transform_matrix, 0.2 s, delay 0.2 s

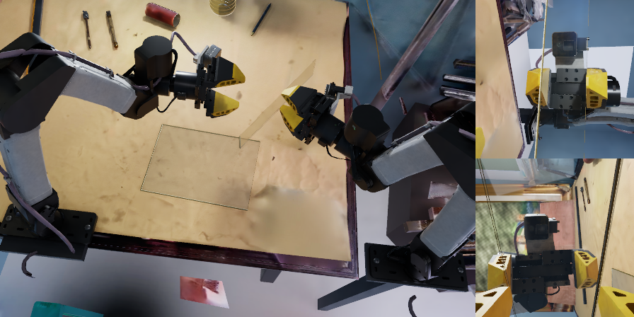R 289 -88 152, 55 83 -3, 1 -4 -100, 52. L 297 23 159, 5 -99 -11, -5 -12 99, 94. Camera -193 -21 820, 45 3 -89, 11 -99 2
right matrix: 0.834 0.009 0.552 0.289 -0.551 -0.043 0.833 -0.088 0.032 -0.999 -0.031 0.152; gripper: 0.052
left matrix: 0.998 -0.047 0.051 0.297 0.045 -0.117 -0.992 0.023 0.053 0.992 -0.114 0.159; gripper: 0.094

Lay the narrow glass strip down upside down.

right matrix: 0.820 -0.011 0.572 0.288 -0.572 -0.007 0.820 -0.086 -0.005 -1.000 -0.012 0.157; gripper: 0.047
left matrix: 1.000 0.023 0.014 0.290 0.014 -0.027 -1.000 -0.016 -0.023 0.999 -0.027 0.150
